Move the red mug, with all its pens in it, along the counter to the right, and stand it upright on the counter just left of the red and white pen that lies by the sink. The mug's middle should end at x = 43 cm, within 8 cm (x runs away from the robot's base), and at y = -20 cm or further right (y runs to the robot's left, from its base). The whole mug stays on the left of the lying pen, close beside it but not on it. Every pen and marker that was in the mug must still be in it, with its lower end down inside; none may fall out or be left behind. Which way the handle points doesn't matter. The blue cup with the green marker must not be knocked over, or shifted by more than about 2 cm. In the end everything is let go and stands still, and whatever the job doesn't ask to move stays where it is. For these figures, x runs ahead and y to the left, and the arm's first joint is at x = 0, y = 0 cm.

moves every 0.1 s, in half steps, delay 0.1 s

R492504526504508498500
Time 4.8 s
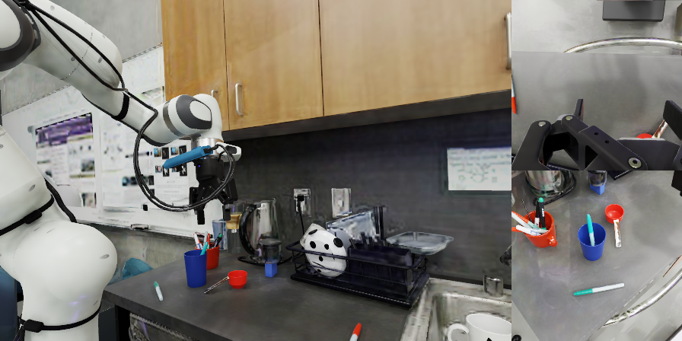C501 R472539431506597477420518557088e401456348

R482506553508518496500
R474510582512526494495
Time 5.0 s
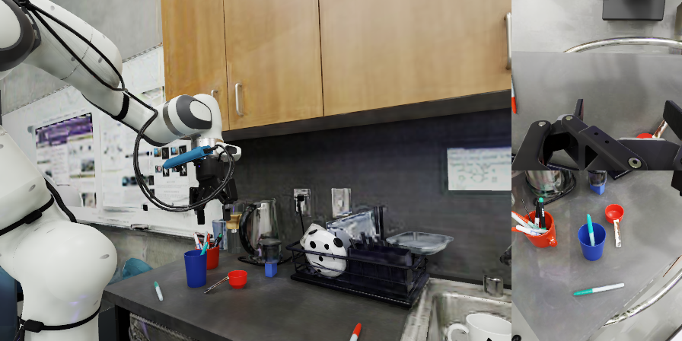C501 R472539433506597478422518559088e402456349

R468512598513532495495
R472510600513532495495
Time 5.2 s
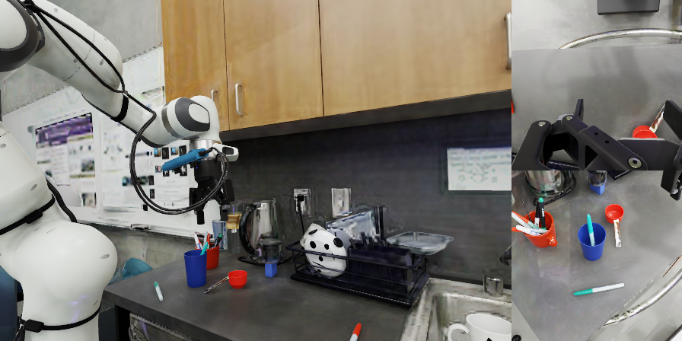C501 R470540437507598480425518563086e402455350

R472510603513534495490
R474510604513534495489
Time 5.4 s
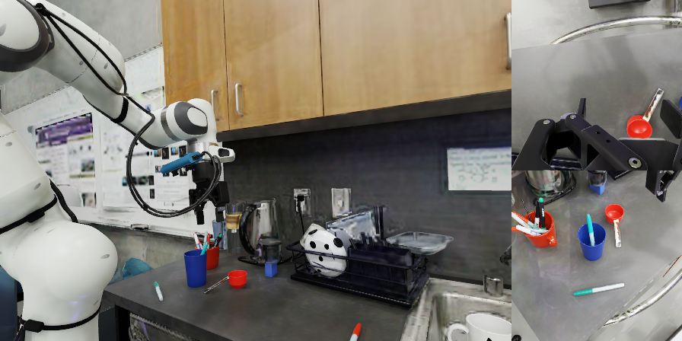C501 R467541444507598483430517570082e403454353

R473510601512532496492
R472510603512534496489
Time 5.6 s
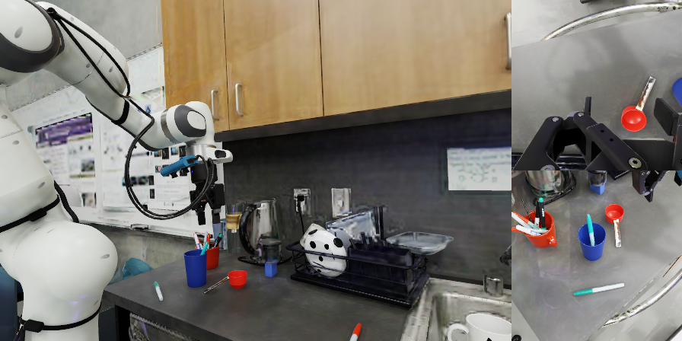C501 R465542452508599486438516577072e405454357

R471510604515534496489
R472508600515534496489
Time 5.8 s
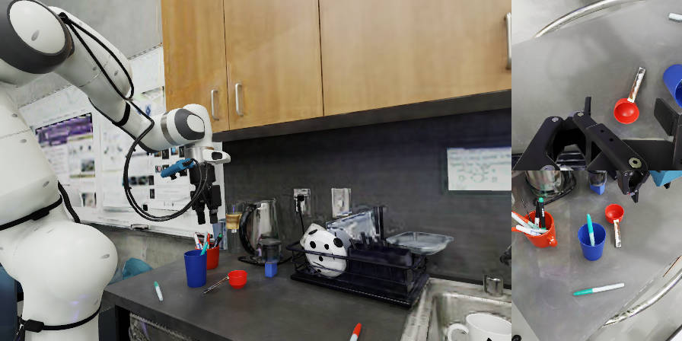C501 R463543457509599488442515580069e406453359

R471510601515534496485
R471512601514534498489
